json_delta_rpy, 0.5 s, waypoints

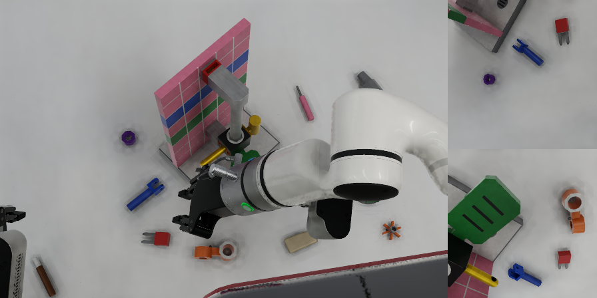R 286 76 142, 17 49 -85, -94 33 1, 29. L 290 301 143, 43 -18 -88, -86 23 -46, 30. Camera 100 55 831, 35 -6 -93, -16 -99 0

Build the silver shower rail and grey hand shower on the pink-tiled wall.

{"right": {"position": {"x": -14.6, "y": 18.9, "z": -93.8}, "rotation": {"roll": 2.3, "pitch": -1.6, "yaw": 4.6}}, "left": {"position": {"x": 0.1, "y": 0.1, "z": 0.1}, "grip": 0.50}}
